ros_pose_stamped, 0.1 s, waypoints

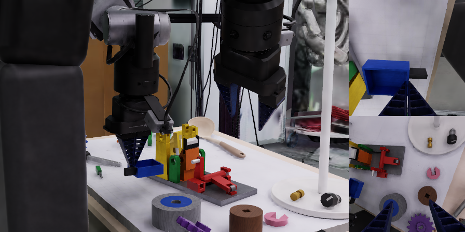R 250 -227 203, 33 42 -84, 39 -87 -28, 56. L 140 13 72, -1 6 -100, -100 -9 0, 3. Camera -261 -909 385, 47 86 -21, 88 -48 0
right_pose: {position: {x: 0.2498, y: -0.2267, z: 0.2032}, orientation: {x: -0.946, y: -0.167, z: -0.208, w: 0.186}}
right_gripper: {position: 0.0555}
left_pose: {position: {x: 0.1399, y: 0.0132, z: 0.0721}, orientation: {x: -0.738, y: 0.674, z: 0.026, w: 0.021}}
left_gripper: {position: 0.0034}

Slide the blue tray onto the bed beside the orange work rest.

right_pose: {position: {x: 0.2504, y: -0.2263, z: 0.2039}, orientation: {x: -0.946, y: -0.167, z: -0.207, w: 0.186}}
right_gripper: {position: 0.0556}
left_pose: {position: {x: 0.1511, y: 0.0003, z: 0.0721}, orientation: {x: -0.758, y: 0.652, z: 0.022, w: 0.021}}
left_gripper: {position: 0.0000}
